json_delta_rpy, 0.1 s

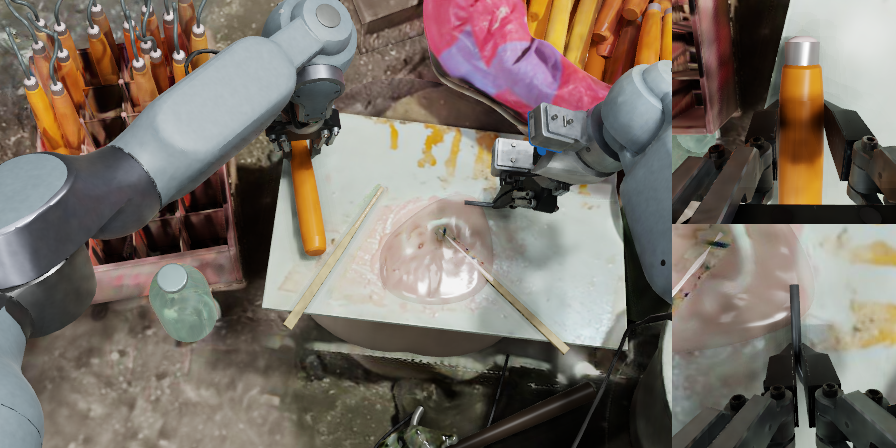R 655 -100 211, 5 38 -92, 99 13 10, 5. L 661 171 234, 12 10 -99, 36 -93 -5, 26. Camera 107 9 1203, 43 9 -90, 20 -98 0

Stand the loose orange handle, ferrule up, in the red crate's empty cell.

{"right": {"position": {"x": 0.6, "y": -0.9, "z": 1.2}, "grip": 0.00}, "left": {"position": {"x": -0.1, "y": -0.3, "z": 0.0}, "grip": 0.00}}
